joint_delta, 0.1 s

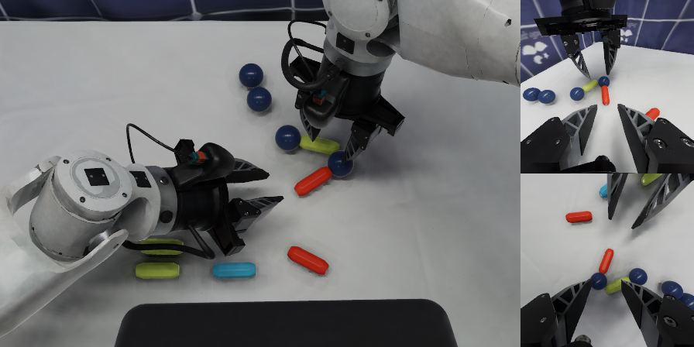R joints -3 -70 -22 -62 15 -17 68, 465 -71 62, -17 12 -98, 59 81 0, 45. L joints 70 -42 -39 -105 -32 24 -21, 394 15 63, 36 -74 -57, -90 -43 0, 32. Camera 4 3 854, 46 2 -89, 1 -100 -2

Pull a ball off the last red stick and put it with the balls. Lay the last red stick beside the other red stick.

R501506497491491494493499 L508482500508501494521501
